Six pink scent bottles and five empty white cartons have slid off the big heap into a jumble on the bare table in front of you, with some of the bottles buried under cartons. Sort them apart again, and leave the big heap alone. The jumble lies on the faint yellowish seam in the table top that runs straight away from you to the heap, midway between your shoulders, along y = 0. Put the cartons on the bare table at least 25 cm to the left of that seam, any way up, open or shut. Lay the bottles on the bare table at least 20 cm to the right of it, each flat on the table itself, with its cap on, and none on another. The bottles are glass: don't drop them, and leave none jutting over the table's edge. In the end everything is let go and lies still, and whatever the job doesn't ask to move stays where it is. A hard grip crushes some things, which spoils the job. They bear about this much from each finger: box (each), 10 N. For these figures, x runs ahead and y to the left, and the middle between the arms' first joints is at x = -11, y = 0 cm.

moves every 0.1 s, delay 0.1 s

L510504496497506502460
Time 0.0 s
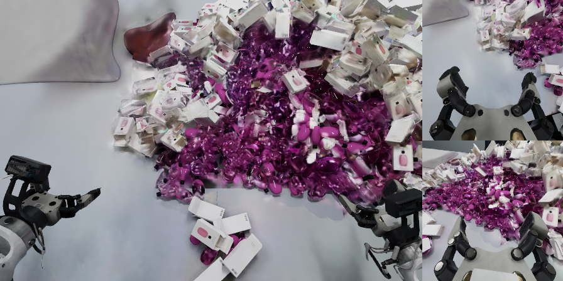C564 R592649300475526593596497526121e578633167 L419646299521558579597500474120e425634178

L521508491494511504460
L534513486490518508461
L543516482488523510480
L550517481489528514492
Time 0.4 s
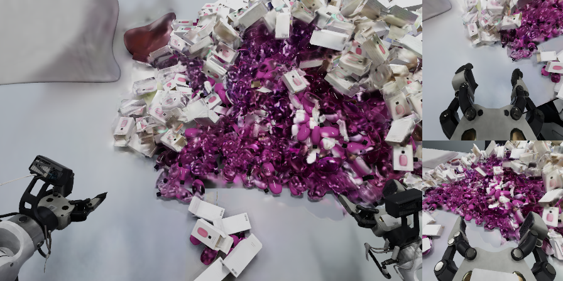C564 R592649300475526593596497526121e578633167 L429651294530568567590503457074e419632179

L552518480490530516500e455485521
L553518479492530517500e453483528
L552519478494531519500
L553519478497531519500
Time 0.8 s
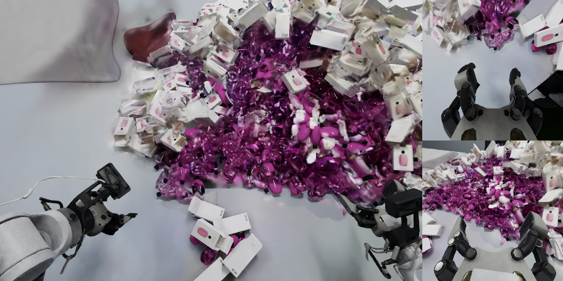C564 R592649300475526593596497526121e578633167 L448658286535583543563513424070e404627188

L553517480499531518500e483496550
L553517479501531518500e489498552
L549518480504532519500
L551518480506532517500
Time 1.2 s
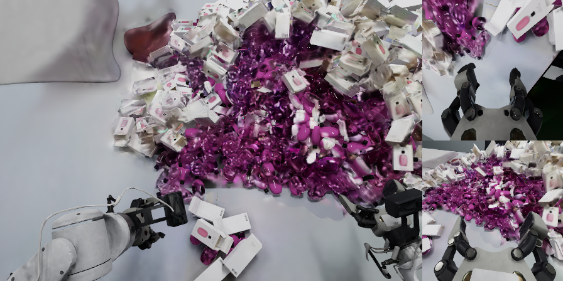C564 R592649300475526593596497526121e578633167 L468666278526592529521525405070e399626207

L553517480507531516500e502489572
L547516482509530515500e504482576
L540516486511529515500
L533513487507520509500
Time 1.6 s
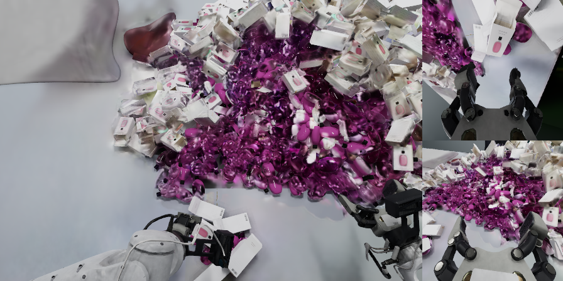C564 R592649300475526593596497526121e578633167 L487673271518594530476534409070e402625229

L525508491504511505500e519491538
L512504496502504502500e510492523
L504501500502502501500
hold
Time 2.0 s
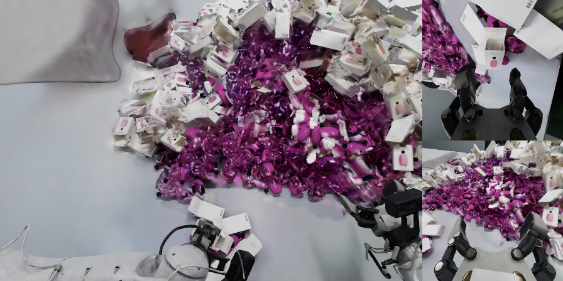C564 R592649300475526593596497526121e578633167 L495675268516593533461537416070e408622243

hold
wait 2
L501508503501501500500
L501516505501503499500
L500523505501503500500
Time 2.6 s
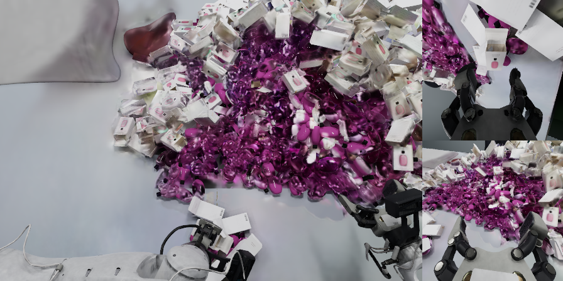C564 R592649300475526593596497526121e578633167 L496677269518592534460538417070e408622243

L499526506501502501500
L501523505e502499503
L502519505e504499505
L502513506500500500495
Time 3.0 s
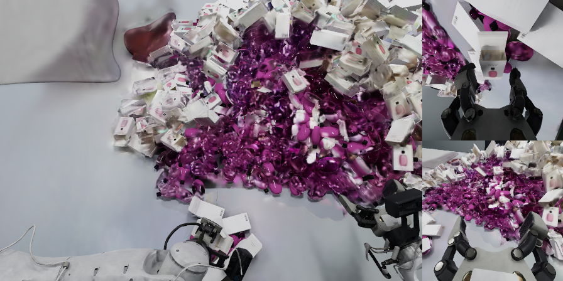C564 R592649300475526593596497526121e578633167 L497686271518592534458539418070e408622243

L502510504500500500495
L502505502500500500495
L501502500500500500495
L500500500500500500495
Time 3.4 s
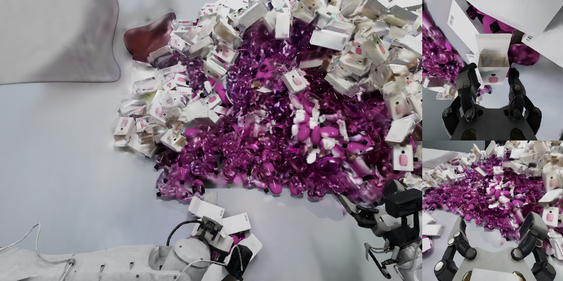C564 R592649300475526593596497526121e578633167 L497690273518592534458539418064e409622244

L500500500500500500495
L500500500500500500495
L500500499500500500495
L500500500500500500495
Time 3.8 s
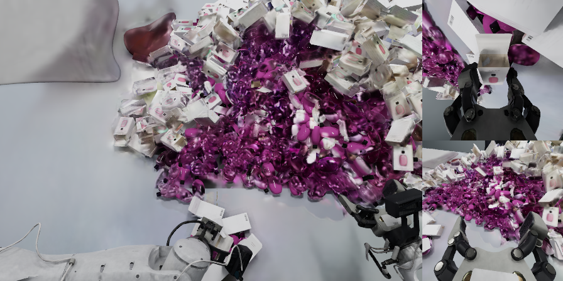C564 R592649300475526593596497526121e578633167 L497690273518592534458539418057e409622244

L500500500500500500495
L500500500500500500495
L500500500500500500495
hold
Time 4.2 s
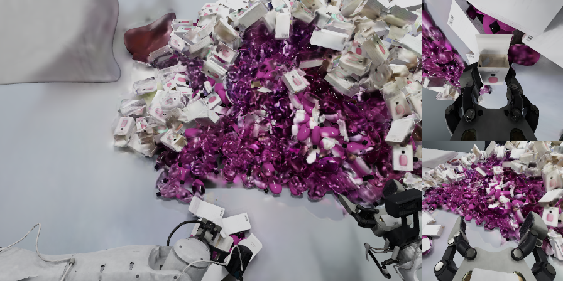C564 R592649300475526593596497526121e578633167 L497690273518592534458539418051e409622244

hold
R488504497496493498460 L499490498
R477508494492486497460 L498479496500500500508
R463511491489478494460 L483472499499498502500
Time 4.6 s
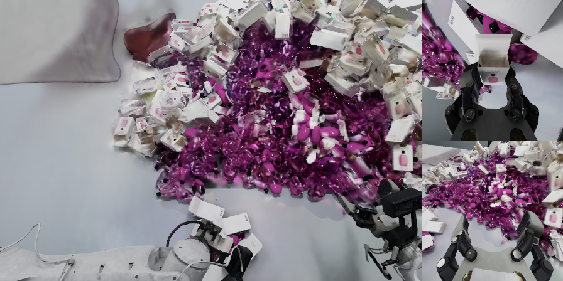C564 R589650299470530591595497532100e582633167 L497687272518592534458538418051e408621243

R454514488486473491460 L468471502498495504500
R449516486486470488471e565479520 L448480509496491506500
R448515487487468487485e569476532 L437489512495488508500
R447518484487467485500 L428497516494486510500
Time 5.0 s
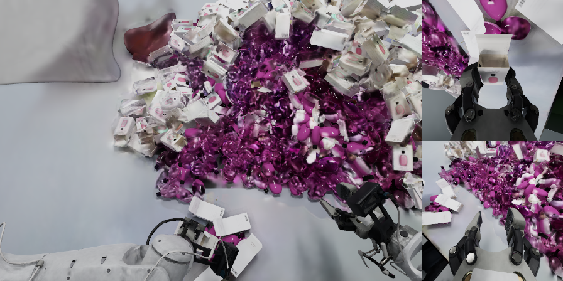C564 R570656294445550567576496565051e601628174 L482679272509595529463531412051e400615242

R448517486489468484500 L429499515493487509500e467465492
R448516487491468483500 L427500516493486508500e469463491
R448515488492468482500e530487578 L426500517493486509500
R449514488495468481500e509498580 L427501515492486509500
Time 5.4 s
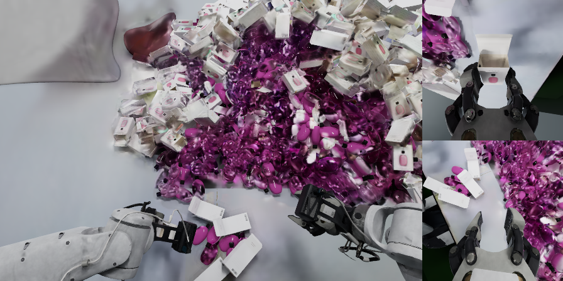C564 R549664287437572529538496592050e618622196 L454679276493598518477516404051e388603238

R450514489497468481500 L428501516492485508500
R446512491499468482500 L431506515493485507500
R444511492501468482500e461514574 L434511514493486506500
R444511491503468482500e459501575 L453522509495491504500
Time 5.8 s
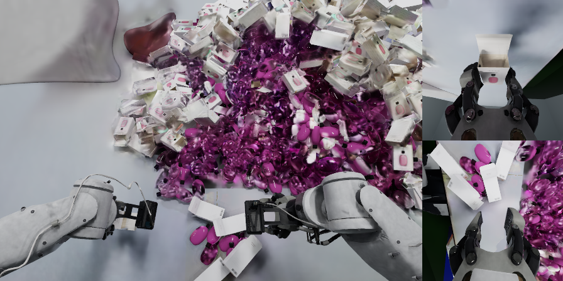C564 R529672281454589499493497600050e612626225 L427681281481598504495503400051e381594234

R446513490505468482500 L468529508498496502500
R447515489507468482500 L487529500e503503505
R449516490509468481500e441464573 L495524497e504503507
R454517492511470483500 L500512500
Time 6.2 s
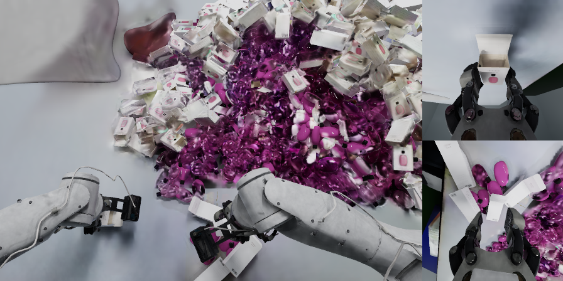C564 R508678275480598490451499587050e594622253 L416691283479598500500500400051e381594233

R457517494511472485500 L500504501
R468518494507482490500e449483522
R477516496504491495500e466487513
R492510501503497498500
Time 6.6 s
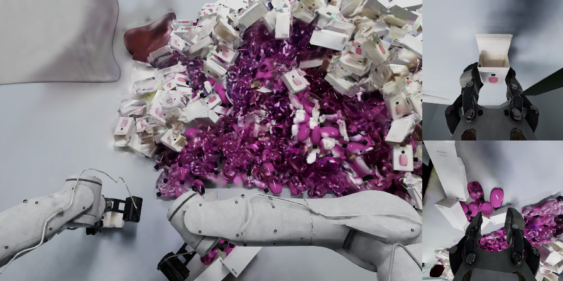C564 R492685272499600498426500567050e572614268 L416693283478598499500499400051e382595234

R497503500
hold
hold
hold
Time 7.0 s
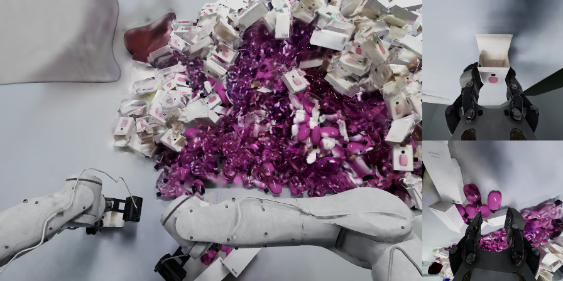C564 R491687272500600500425500566050e569613269 L416693283479598499500500400051e382595234

R498507499500504500500 L500505500
R495514497500507499500 L500509500
R495522495499506499500e490499501 L500511498
R496525495499504500500e490496503 L500510497
R501522501 L500506498500499500516
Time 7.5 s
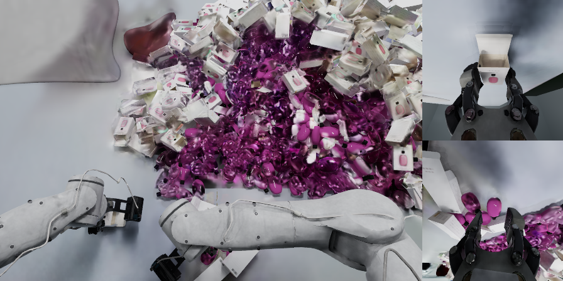C564 R489693271500600499430500572050e566614268 L416696283479598500500500400051e383596235

R501518501 L500502498500499500516
R500514499e494493504 L500501499500500500511
R500511498e493489506 L499500499
R502505502501500499480
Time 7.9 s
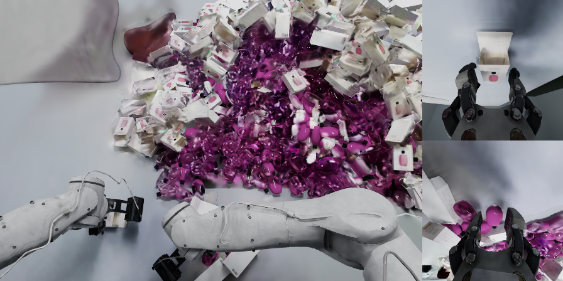C564 R489699270499600499431500573050e564613269 L416697283479598500501500400066e383597235

R501502502501500499480
R500501501500500500487
R500500501500500500494
R500500500500500500494
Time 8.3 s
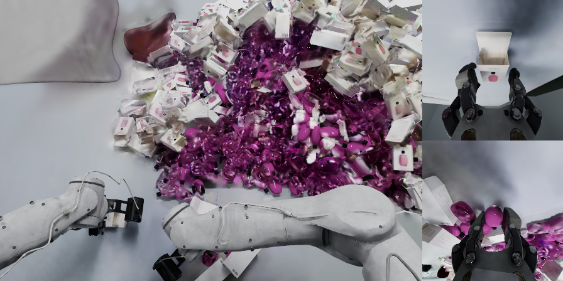C564 R489700271500600500431500572037e563611270 L416697283478598500501500400066e383597235

R501500500500500500494
R501500501500500500504
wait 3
R500490500 L502492500
R500480500 L504483500
R506467501500502500500 L508473501
R515461502500504500500e517467515 L512467502501499501500
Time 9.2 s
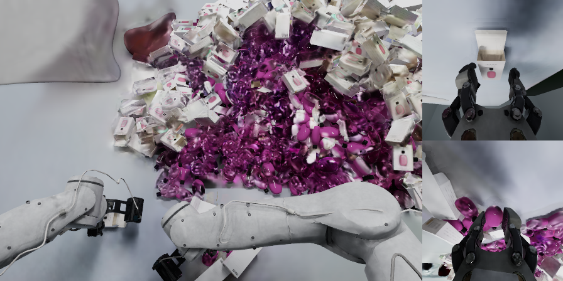C564 R490695270501600499432501573037e566608271 L417693282479598499501499400066e382595235

R536466504501507501500e537464513 L525466499502495500507
R554473506502509500500 L536468497504492500507
R566485504500511499500 L549478492504491500500
R567491503500511500500 L556486489504490499500e519500533
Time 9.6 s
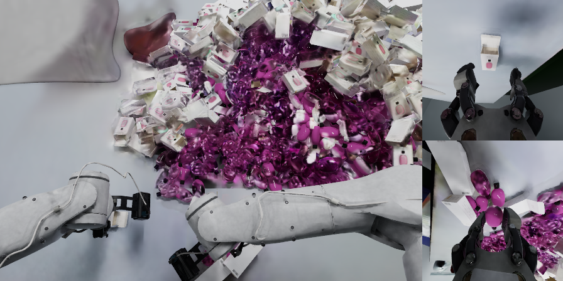C564 R506683272500600500440500580037e581597273 L427681280477597500511502401072e383594238

R569494503500512500500e564479479 L558493487503490499500e525491545
R568494502500512500500e562478472 L554495489504491501500
R568493504501512500500 L555496489504491501500
R569494502500512500500 L555497487503491501500e546491546
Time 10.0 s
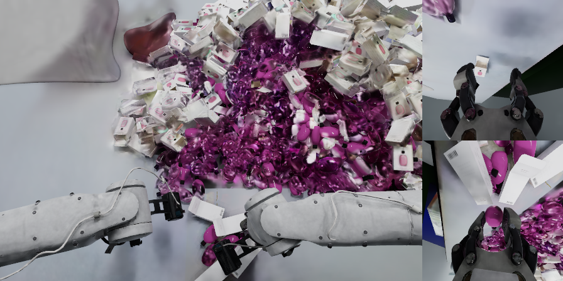C564 R533681273500600500454500589037e606590264 L450678275478598501528507404073e394593253

R569494502500512500500 L554497488503491502500e552490544
R568494502500512500500 L553497490504491502500
R568494502500513500500 L554498489504490502500
R568494503500513500500 L554498487503490502500e562495526
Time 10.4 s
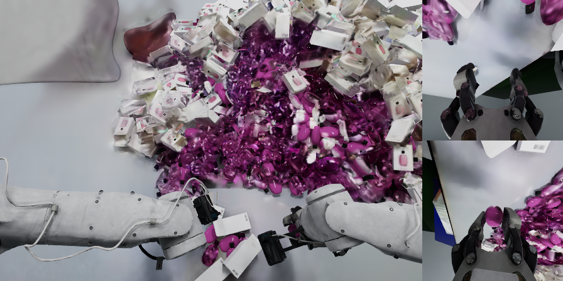C564 R560679275500600500469500595037e626585245 L472677269477597501543511410073e413591268

R568494503500513500500 L554498488503490502500e564493521
R568495504500513500500e518496444 L555498490504490502500
R569497504500513500500 L555498489504490502500
R569501503500513500500 L556498486503489502500
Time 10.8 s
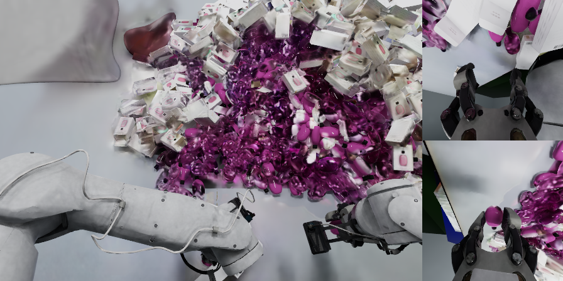C564 R587676276500600500485500599037e635582223 L494677264474597501556516419073e438590275

R559516502500512499500 L552500487503490502500
R549530502500511499500 L548501490503491502500
R527538498499506500500 L539505491502492502500
R512540497 L533508492502493502500
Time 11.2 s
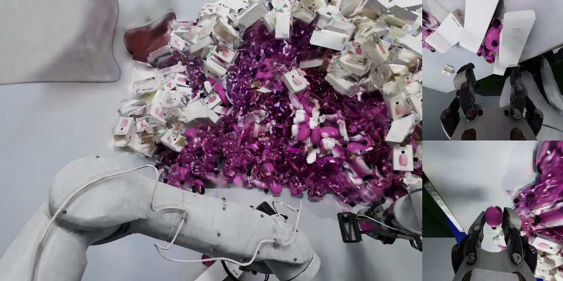C564 R609684278500600501500499600037e637581215 L514677259472596501566520428073e459591274

R500532497 L522511494501496502500
R500524496 L516511495
R500513498 L507507497
R499505498 L502502498
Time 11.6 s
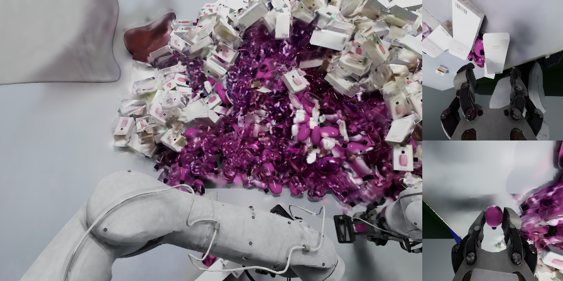C564 R611695278500600500501500600036e636583219 L523680257471596500569521431073e469594270

hold
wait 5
R499506500 L495507497499500500500
R499511500 L490515494498501501500
R500512499 L488521495
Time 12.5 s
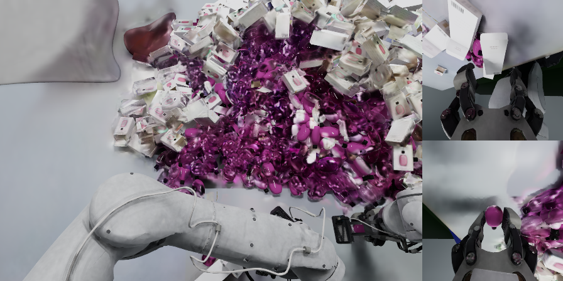C564 R610697278500600500501500600036e636584221 L522682256470595499569521431073e469595270

R501510499 L490523497e498505499
R501505499500500500514 L493519500499499500495e500500500
R501502499500500500513 L494513502500500500495
R501500500500500500510 L498506502501500500495
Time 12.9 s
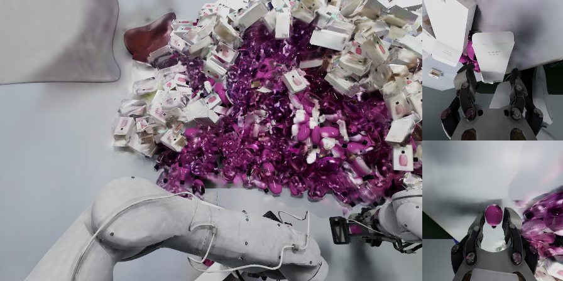C564 R610700277500600500501500600043e635585222 L519690254470595498569520430070e468597269

L499503499500500500495
L500501500500500500495
L500501500500500500495
L500501500500500500495
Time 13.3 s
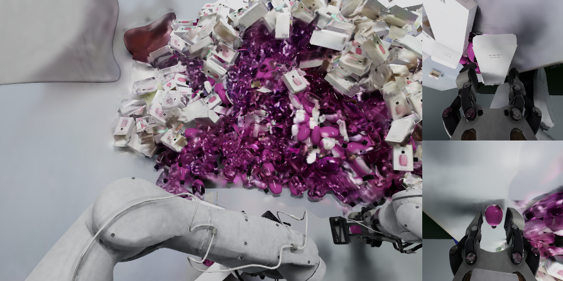C564 R610700277500600500500500600049e635585222 L518691255469595498569521431063e468597269

L500501500500501500495
L500500500500501500495
L500500500500500500495
L500500500500500500495
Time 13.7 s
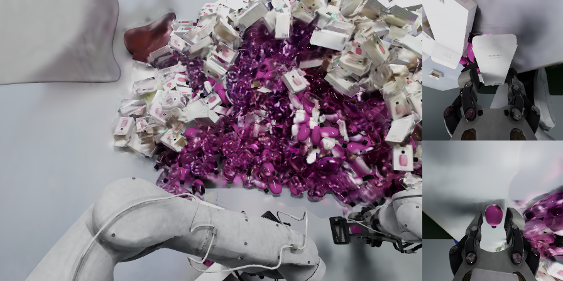C564 R610700277500600500500500600049e635585222 L518691255469595498568521430057e468597269

L500500500500500500495
L500500500500500500495
L500500500500500500495
hold
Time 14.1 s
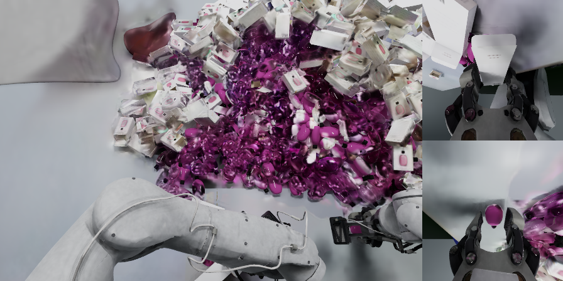C564 R610700277500600500500500600049e635585222 L518691255469595498568521430051e468597269

hold
R500491500 L502490500500500500508
R500482500 L503479500
R496471501501498500500 L491470507499502499500
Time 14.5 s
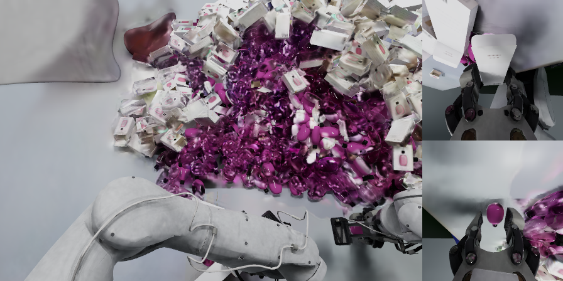C564 R611698277500600499500501600049e635584221 L518689255469595498569521430051e467596270

R492465502501496500500 L478467514499505498500
R479466500501485499500 L457476525499508497500e457462522
R467471498501475498500 L445484529498511497500e447461519
R457482495501471498500 L435491535499512498500
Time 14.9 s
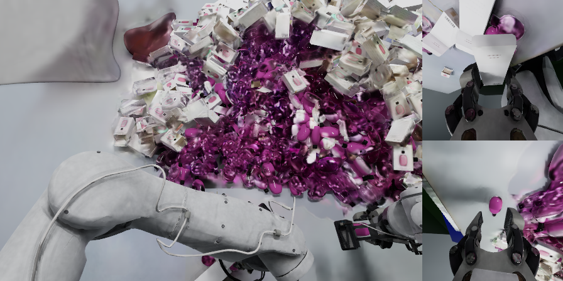C564 R606686275502600499486501599049e636582217 L508679260473596498562516424051e456585276

R454491495502470498500 L435493533499512497500
R451498493502470498500 L435495531498512497500
R452500493501470497500 L435494530497512497500
R452501492501470497500 L435494531497512498500
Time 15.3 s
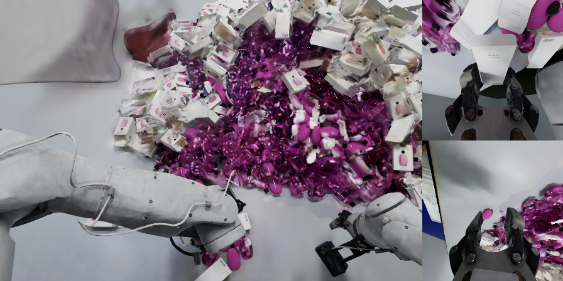C564 R589683273506600503447501585049e635581224 L482677273477597500547511413051e431574277

R453501492502470498500 L434494531498512498500
R453502491502470498500 L435495531498511498500
R453502490502469498500 L434495530497511498500
R452502491502469498500 L435495531497511498500
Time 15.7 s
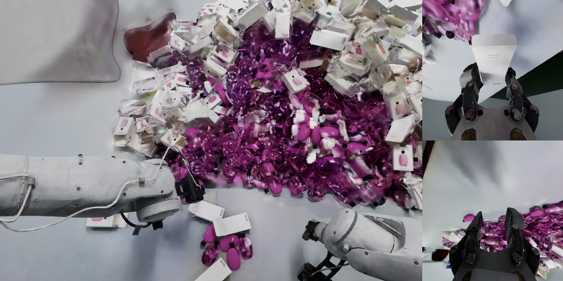C564 R570684270507599509417501556049e629580240 L457675285481598500530506405051e410566270

R453502490502470499500 L434495532497510499500
R453502490503470499500 L434497532497510499500e466502473
R453503489502470499500e455494547 L434499532497511499500e470507475
R453503489502469499500e449493544 L444515527497509498500
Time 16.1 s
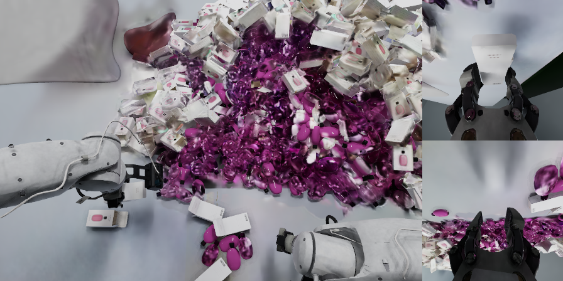C564 R552684267504599515402501517049e616579258 L431674298483599498511500401051e397564261

R454502491504469499500 L453529523497509499500
R459502492503473500500 L471539510497505500500
R463503491502477500500e448487526 L485541502
R472502494502486500500e455487520 L497534498
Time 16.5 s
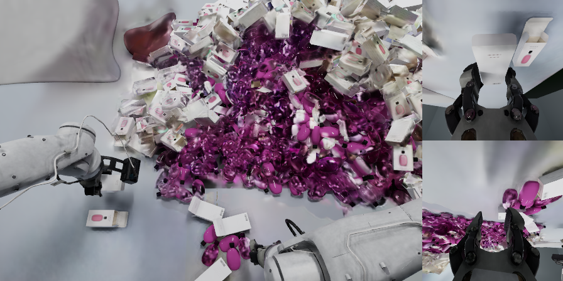C564 R534685263497598520402502478049e598577271 L416685306485599497501497400051e394570259

R479501498501493499500 L498525498
R489501499 L499513499
R495500499 L499504499e499506498
hold
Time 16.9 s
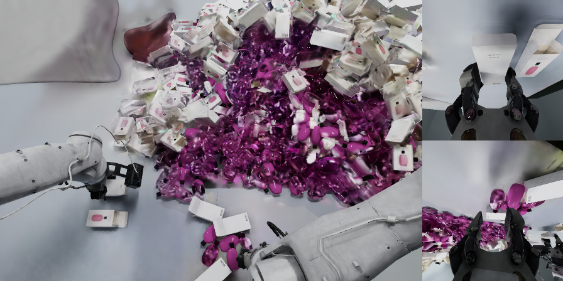C564 R528686262496598521405503469049e586575276 L416693305485599496501496400051e397575261

hold
hold
hold
hold
hold
